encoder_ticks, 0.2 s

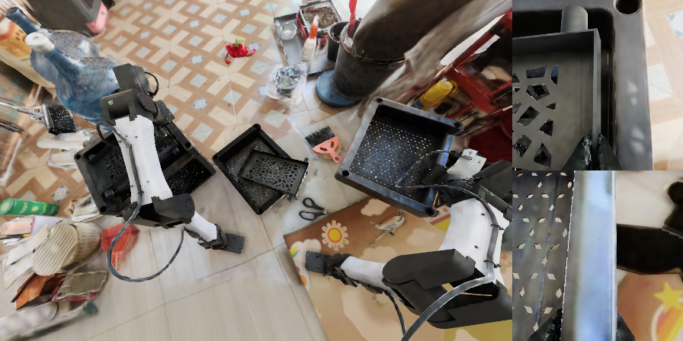R joints -40 97 76 -27 -15 -16, 380 -493 181, 66 -22 -72, -32 -95 0, 30. L joints 26 107 126 -77 -19 -20, 365 470 316, 31 52 -79, 79 -61 -9, 6. Camera 89 16 777, 31 15 -94, 19 -98 -10
1591,3151,2911,1739,1880,1867,30,2342,3261,3482,1177,1828,1824,6

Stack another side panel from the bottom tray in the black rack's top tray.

1591,3151,2911,1739,1879,1867,0,2336,3192,3373,1265,1806,1838,0
